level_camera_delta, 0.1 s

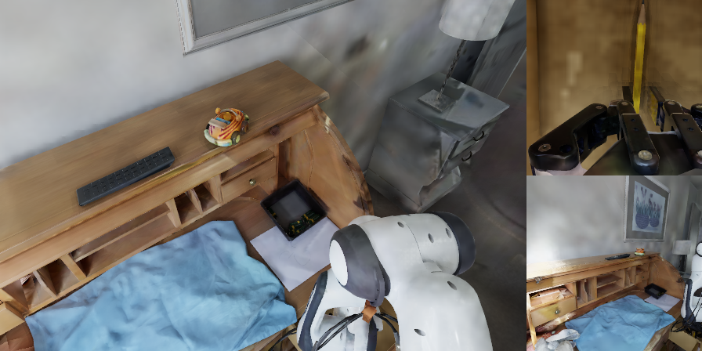R 247 1130 335, 8 100 -2, -70 7 71, 22. Camera 1171, 0 74 68, 100 0 0

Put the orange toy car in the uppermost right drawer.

R500496500500500500499
